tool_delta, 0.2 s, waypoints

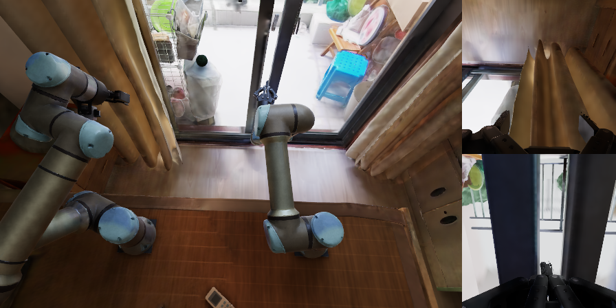R 205 934 936, 14 -26 96, -99 0 15, 0. L -396 653 560, 1 88 47, -100 0 2, 87. Camera 1057, 1 88 48, 100 -2 0

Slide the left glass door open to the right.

R500483503501500500500 L498452506498495498500
